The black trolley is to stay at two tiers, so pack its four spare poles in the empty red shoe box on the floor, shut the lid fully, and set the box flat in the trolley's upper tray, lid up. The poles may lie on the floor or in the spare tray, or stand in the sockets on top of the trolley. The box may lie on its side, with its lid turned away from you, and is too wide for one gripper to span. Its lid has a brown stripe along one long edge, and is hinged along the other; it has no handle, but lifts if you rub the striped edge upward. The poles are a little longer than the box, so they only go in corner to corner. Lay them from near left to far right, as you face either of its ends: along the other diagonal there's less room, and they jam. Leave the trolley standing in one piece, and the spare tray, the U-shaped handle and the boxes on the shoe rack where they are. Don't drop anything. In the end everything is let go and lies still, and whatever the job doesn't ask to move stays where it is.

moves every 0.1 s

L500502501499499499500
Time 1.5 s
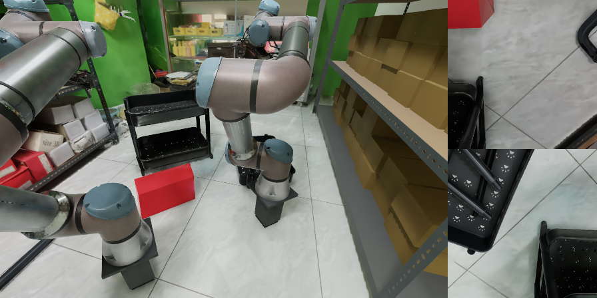C531 R524551509477588541412499453087 L363553431478589540411498455087

L500509505497496496500
L501520510493492492500
L501534516489486487500
L501548522484480482500
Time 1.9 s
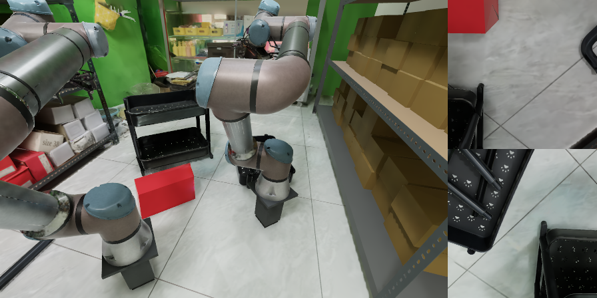C531 R524551509477588541412499453087 L364557433481592534413501450087

L501563525478473477500
L501577527473466474500
L500589526468459471500
L500599524464453470500
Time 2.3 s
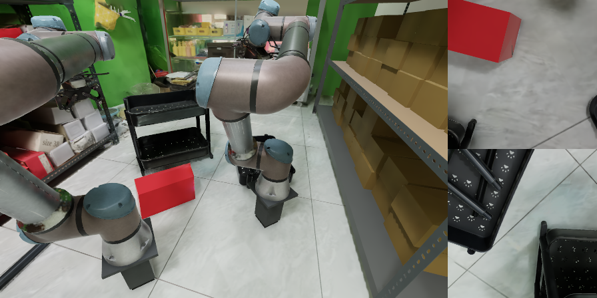C531 R524551509477588541412499453087 L364575440496599511430505429087

L500607520460447470500
L500613516456443470500
L500617511452440472500
L501618506449438474500
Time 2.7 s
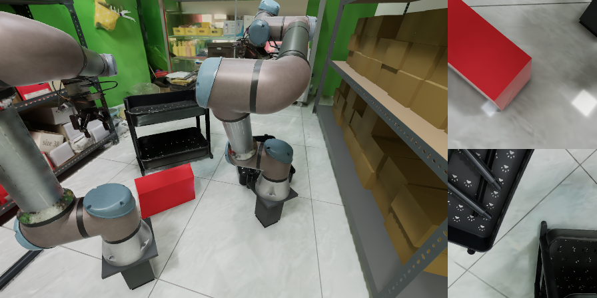C531 R524551509477588541412499453087 L363602444523595480468488406087

L502617501446438476500
L503614497444440478500
L504609493443443481500
L504602491444448483500
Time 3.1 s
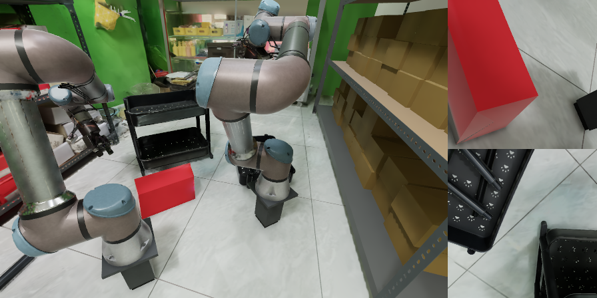C531 R524551509477588541412499453087 L363626444552577462505453412087

L505594489447453485500
L505584489451459487500
L505572489457466489500
L504558491464473491500
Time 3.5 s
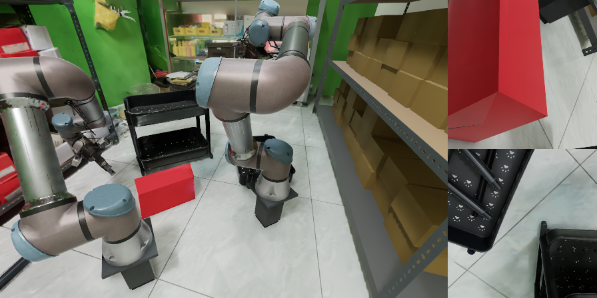C531 R524551509477588541412499453087 L365650441577549459526417450087

L503543493473481493500
L502527496483488495500
L501516498490493497500
L501508499495496499500
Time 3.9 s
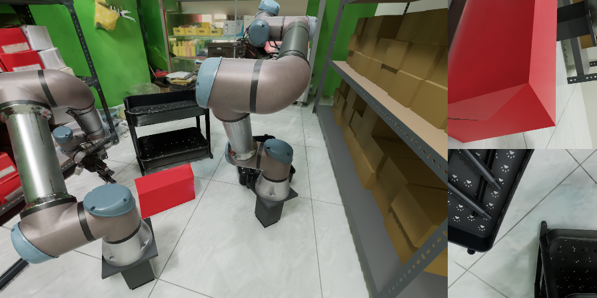C531 R524551509477588541412499453087 L365658439584538462527409468087

L500504499498498500500
L500502500
hold
R500501501
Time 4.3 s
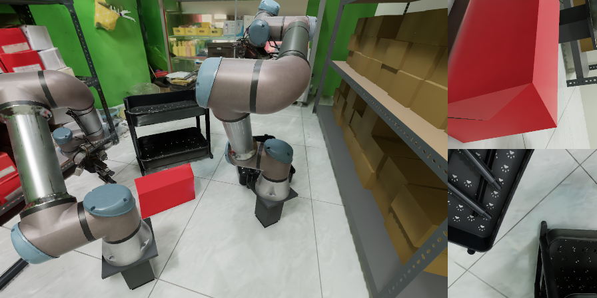C531 R524551509477588541412499453087 L365659439585538462527409470087

R498505503498502502500
R496511507495504505500
R492519512491506508500
R489527516486509511500
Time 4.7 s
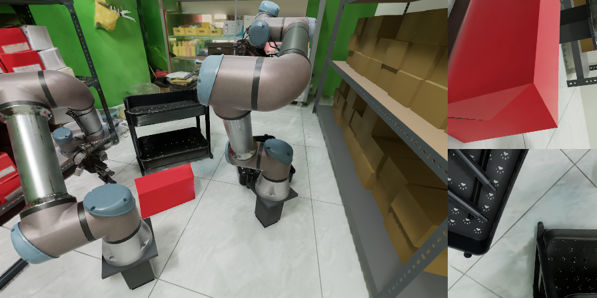C531 R523553510475589539410495456087 L365659439585538462528409470087

R485536520482512513500
R480544523477515515500
R476552525473518516500
R471560525469520516500
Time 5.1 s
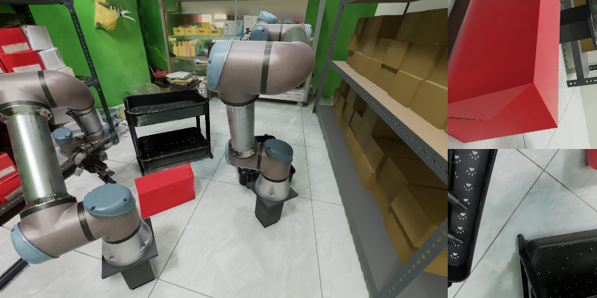C531 R519563516468591526408477469087 L365659439585538462528409470087

R466568524465523516500
R462576522461525514500
R457582518458527513500
R453588513455528510500
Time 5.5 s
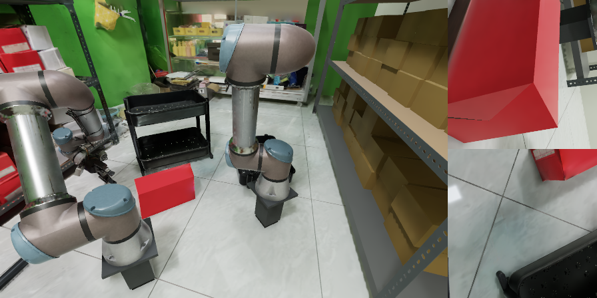C531 R512578521461592508408461494087 L365659439585538462527409470087

R450593507452529507500
R447597500450530503500
R446600493448530500500
R445601485447529496500
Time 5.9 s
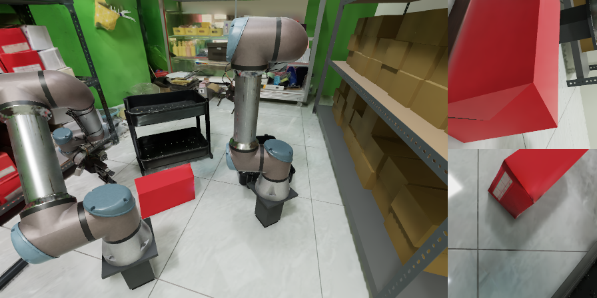C531 R498604522453586479415463537087 L365659439585538462527409470087

R445601477446528492500
R446600470446527488500
R448598463447525485500
R450595458448523482500
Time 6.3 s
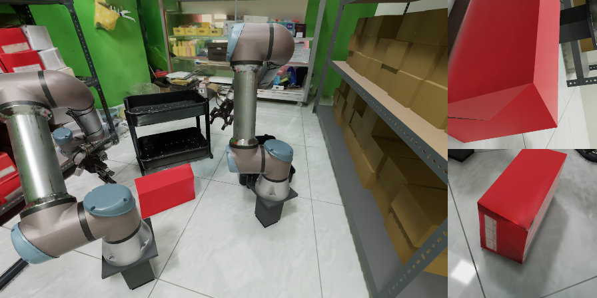C531 R485628516452574453425493566087 L365659439585538462527409470087

R454591453451521480500
R458585450453519478500
R463578448457517478500
R467571449460514478500
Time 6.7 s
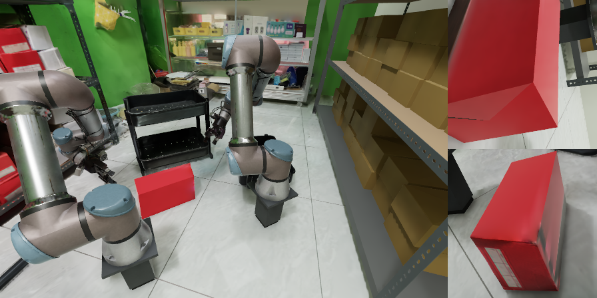C531 R475649504454559434439532572087 L365659439585538462527409470087

R472563451464512478500
R477555455469509480500
R481545460474507482500
R486536467480506486500
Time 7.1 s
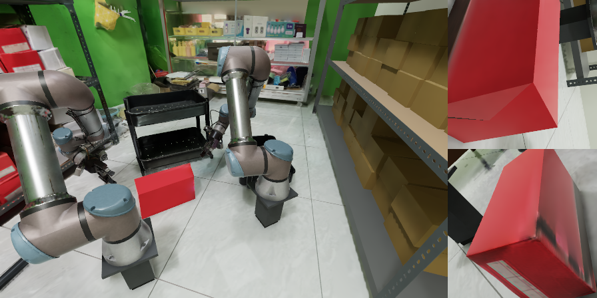C531 R469663493457547423452560564087 L365659439585538462527409470087

R490525476485504489500
R494516485491503493500
R496509491495501496500
R498505496497501498500
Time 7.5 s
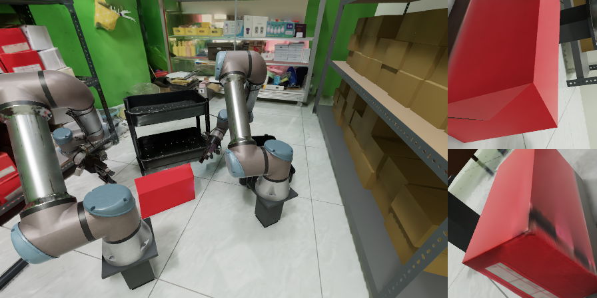C531 R467667489458543420459569559087 L365659439585538462527409470087

R499503498
hold
hold
hold
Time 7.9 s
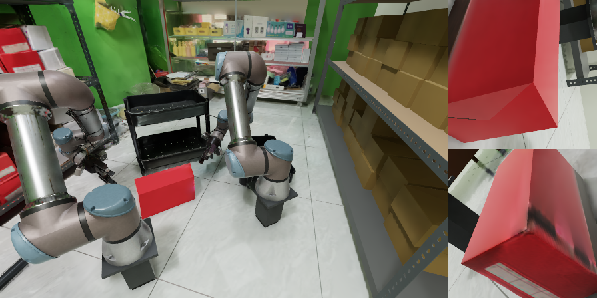C531 R467668488458542420459570558087 L365659439585538462527409470087

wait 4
R498503497500500500492 L504504498500500500492
R496507493500500500492 L508508497500500500492
R494511489500500500484 L511512495500500500484
R493514486500500500484 L514514494499500499484
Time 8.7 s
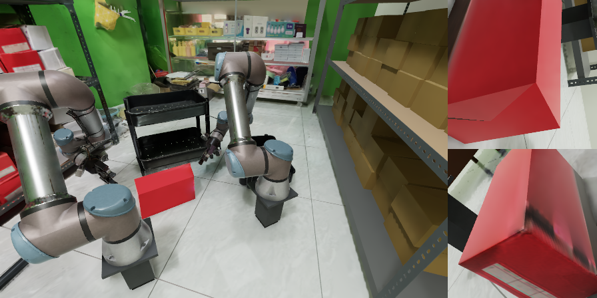C531 R466669487458542420459570558080 L367660439585538462528409470080

R493515485500500500482 L515515493499500499482
R492516485500500500484 L516516493499500499484
R492516484500500500482 L517517493500500500482
R492516484500500500484 L517517493500500500484
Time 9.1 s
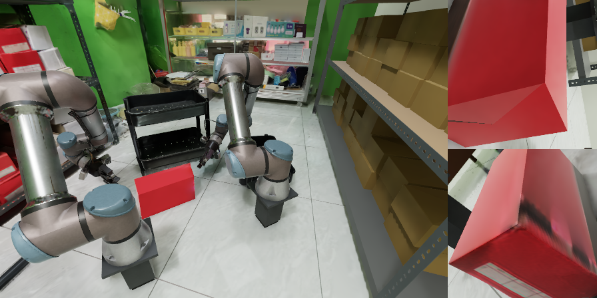C531 R465672484458542420459570559065 L370663437585537462527408471066

R492516484500500500483 L517517493500500500482
R492516484500500500484 L517517493500500500484
R492516484500500500482 L516517492500500500482
R492516484500500500485 L516517492500500500484
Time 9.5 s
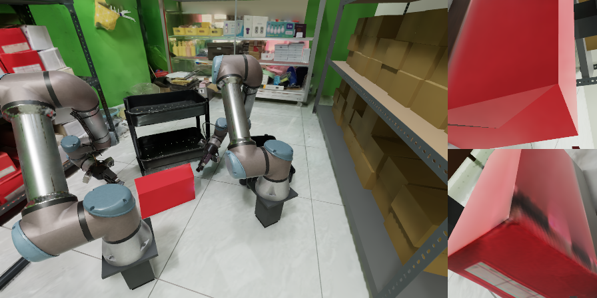C531 R462677480458542420460570559049 L374668436585538462527409470049

R492516484500500500482 L516517492499500500482
R492516484500500500484 L517517493499501499484
R492516484500500500483 L517517493499501499481
R492516484500500500484 L517517493500501499484
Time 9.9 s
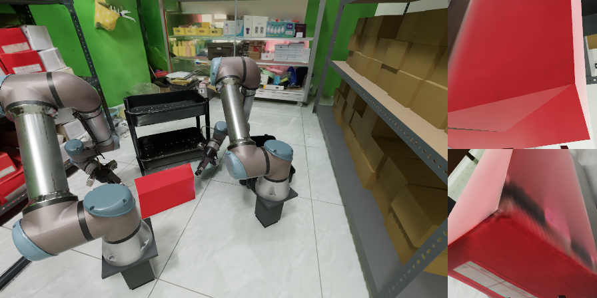C531 R461680477457542420460570559033 L378672434584537462527408470033

R493517484500500500482 L517517493500500500482
R493516484500500500484 L516517492500500500484
R494513488500500500490 L513514494500500500490
R494512488500500500484 L512513494500500500484
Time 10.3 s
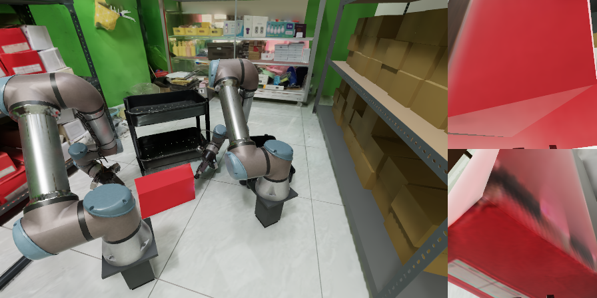C531 R459684473457542420460570559017 L381675433584538461527409470017

R495511489500500500490 L512512494500500500489
R495510490500500500492 L511511495500500500492
R495510490500500500484 L511511495499500500484
R495510490500500500490 L510511495499500500490
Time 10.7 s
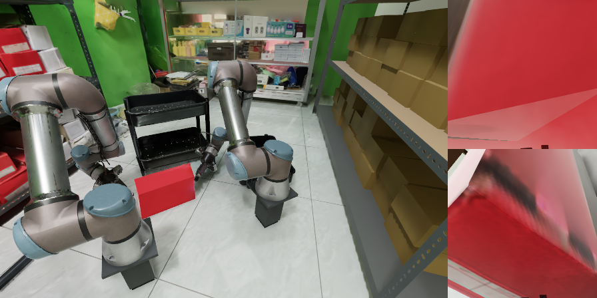C531 R458687471457542420460570559007 L384678432584538461527409470007

R496510490500501500492 L510510495499500499493
R497508491500500500492 L508509496500500499492
R495505492 L508507498
R494503493 L509505500
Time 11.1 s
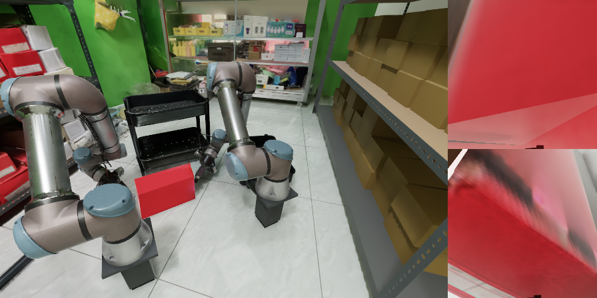C531 R457688469457542420460570559000 L386680431584537461527408470000

R493501494 L509503502
R493500494 L509502502
R493500495 L508502503
R494500496 L507502502
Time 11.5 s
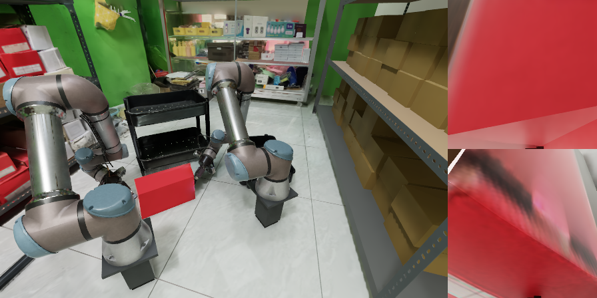C531 R455689468457542420460570559000 L388680432584537461527408470000

R495500496 L505501501
R496500497 L504501501
R497499498 L504501501
R497499498 L503500501
R498496498 L503497501
R498492498 L503494501
R498489498 L503490500
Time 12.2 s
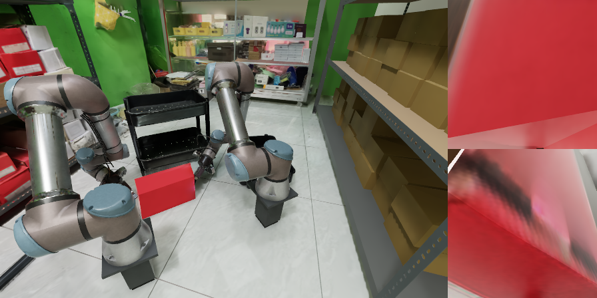C531 R454688468457543420460570559000 L388680432584537461527408470000

R498486498 L503487501
R498488498 L502489501
R498491498 L502492501
R498494498 L502495501
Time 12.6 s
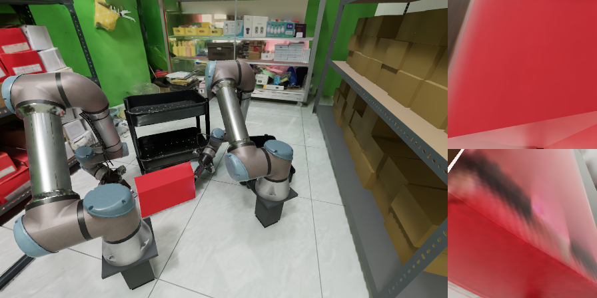C531 R454686468457543420460570559000 L388678432584537461527408470000

R498496498 L502497501
R498497498 L502498501
R498498498 L502498501
R498498498 L502499502
R498498498 L502499502
R498498498 L502499502
R498498498 L502499502
R498498498 L502499502
R498498498 L502499502
R498498498 L502499502
R498498498 L502499502
R498493501504501503500 L503494503504500502500
R498489504509501505500 L503490505509500505500
R498485509515501509500 L504487508515500508500
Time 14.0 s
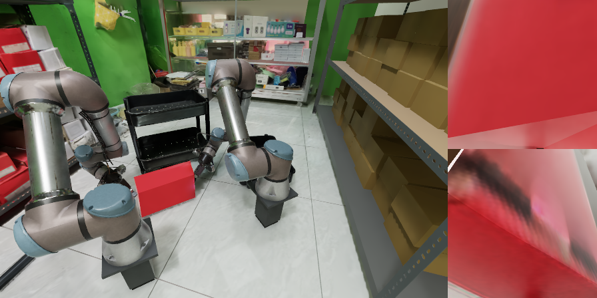C531 R454685468457544422459568561000 L388676432584540462528410467000

R498483512520501511500 L505485510520499511500
R498483514523500513500 L506485511523499512500
R498484515524500514500 L506486511524499513500
R498486516525500514500 L507488512525499513500
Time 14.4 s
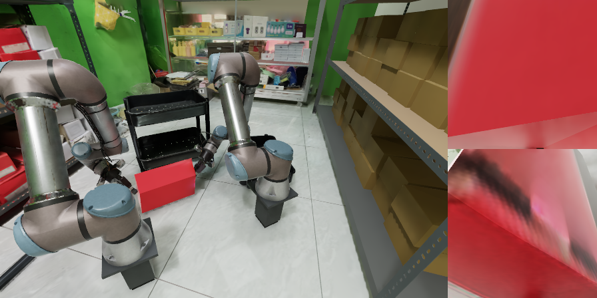C531 R454681472452553430453552572000 L389673434579554470537420453000

R498487516525500514500 L507490512525500513500
R499488516525500514500 L507492512526500513500
R499489515525500514500 L507494512526500513500
R499491515525500515500 L506496512526500513500
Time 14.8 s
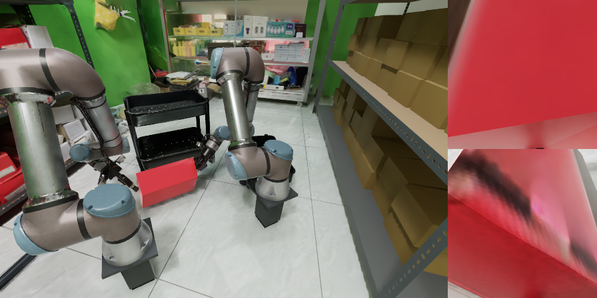C531 R454679476445561442449530580000 L390672436572567483545436437000

R499492514525500515500 L506497512526500513500
R499494514525500515500 L506499512526500513500
R499495514525500515500 L506500512526500513500
R499496513526500514500 L506502512526500513500
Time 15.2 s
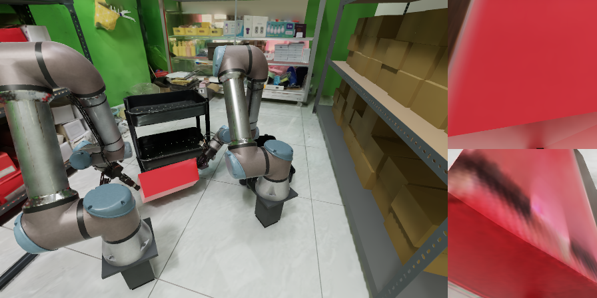C531 R455678480438565456446506584000 L391672439563577499551457426000

R500497513526500514500 L507504511526500514500
R500499512525500514500 L507505511526500514500
R500501511525500514500 L507507511526500514500
R500503511525499514500 L506509511526500513500
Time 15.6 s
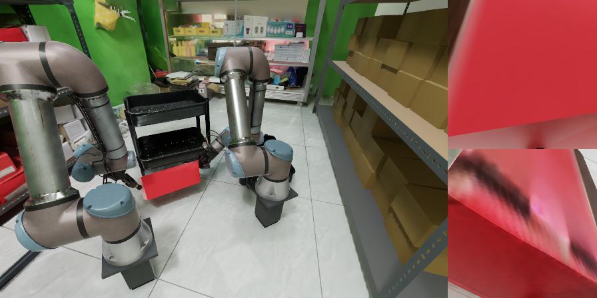C531 R455678484430565470447482583000 L392674442554583516555480419000

R500504510525499515500 L506510511526500513500
R501505510525499515500 L506512511526500513500
R501506510525500515500 L507513511526500513500
R501508509525500514500 L507514511526500513500
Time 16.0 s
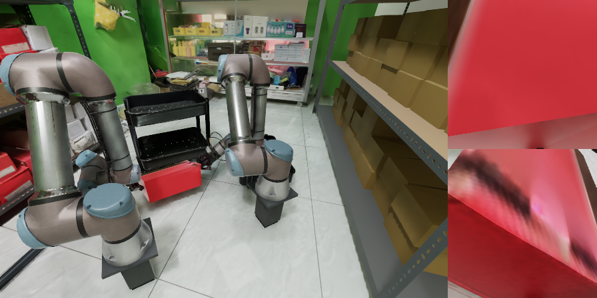C531 R455680487423562483450459576000 L393677444544583534556504417000

R501509509525500514500 L507516511526501513500
R501510508524500513500 L506517510524501512500
R502511507522499513500 L506517510523501512500
R501511505520499512500 L506517508520501510500
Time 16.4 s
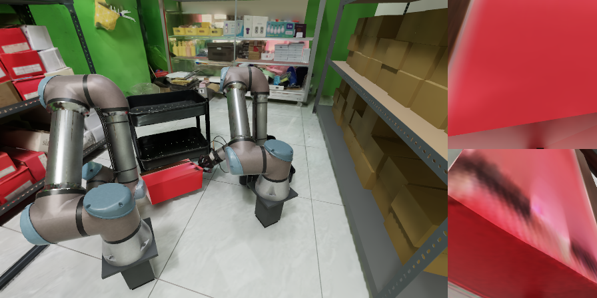C531 R456682490417555495456439566000 L394681447535579550554526420000

R501512504517499510500 L505517507518501509500
R500511502512500508500 L505514505513500506500
R500510500508500505500 L504513504509500504500
R499509499504500503500 L504510502505500502500
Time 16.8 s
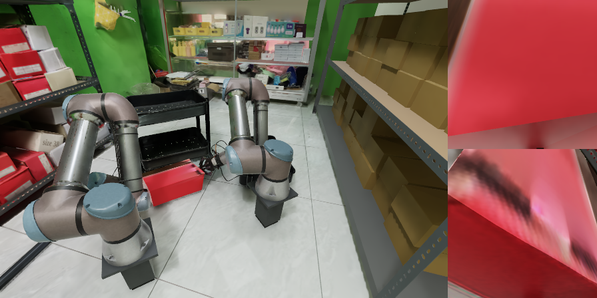C531 R456685492413550502460429558000 L394685448530575559552539424000

R499507498 L503508501
R499505498 L503505501
R499503497 L503503501
R502500500 L500501499
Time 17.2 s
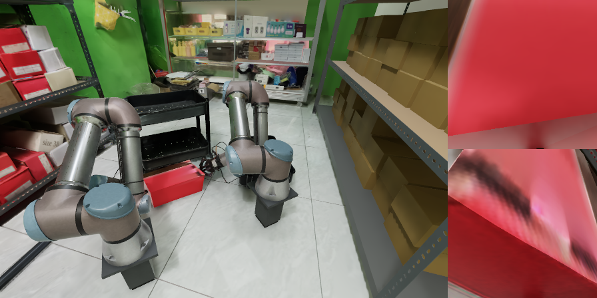C531 R457687492413549502461428557000 L394687448529574560552540425000

R505499502 L496499497
R508496504498499500514 L494497494500501499514
R511494505497499498505 L491495492
R511490506494500495526 L491490491498500498531
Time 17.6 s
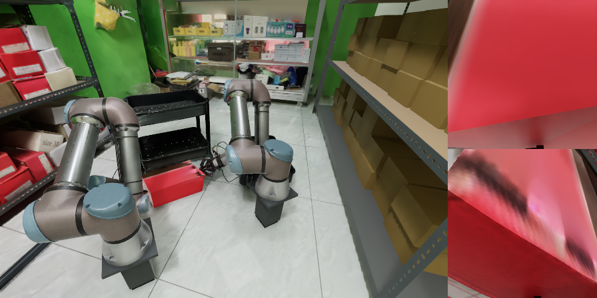C531 R458687492413549501461429558000 L393687447530574560552540425000

R511488504491500493525 L492485491496500497531
R510485502488500491515 L494482491495500497522
R507487501489500492518 L496483493495500497517
R507486500488500492529 L497482493495500497534
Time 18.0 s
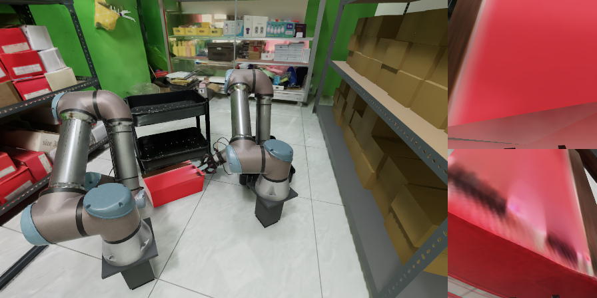C531 R460684493416554497456437564025 L392683445532575558553536423031

R506485500487500491520 L497481493495500496528
R507484500486500490521 L497479492494500496528
R506486500488500492521 L497482493495500496528
R506486500487500491530 L497481492495500496540
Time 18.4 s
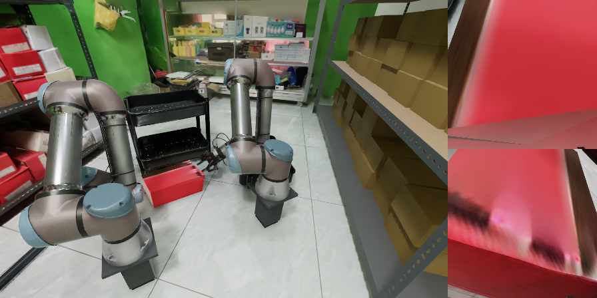C531 R462681493420560490452448571046 L391678444534577554554531422058

R507485500487500491521 L497481492495500496530
R507484500486500490521 L497479492494500496529
R506486500488500492521 L498482493495500497529
R505488500490500493529 L499487495496500498517
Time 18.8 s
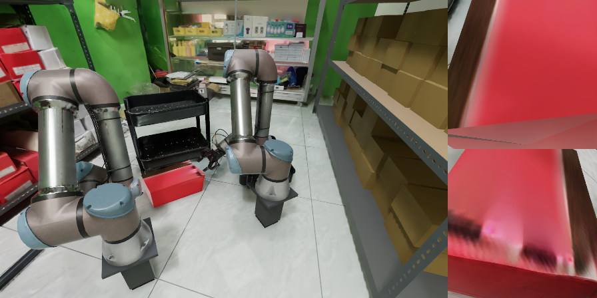C531 R464677493425564484449459576067 L390674442536578551555526421086

R504491500493499495520 L500492496
R503492500494499496520 L500496497
R503494500495499496520 L500498498
R502494500496500497508
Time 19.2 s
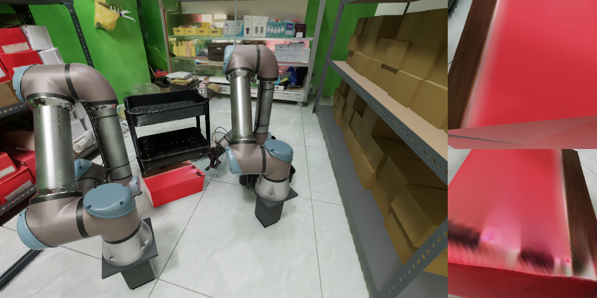C531 R464676493427565480447465578087 L390672442537578550555525420087

R502495500496500497500
R502495500497500497500
R502495500497500497500
R502495500497500497500
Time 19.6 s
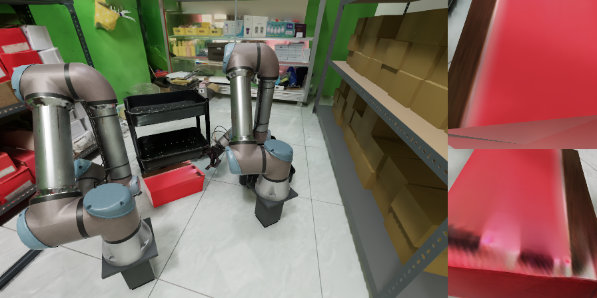C531 R465675493429567477446470579087 L390672442537578550555525420087

R502495500497500497500
R502495501497500498500
R502496501497500498500
R501496501497500498500
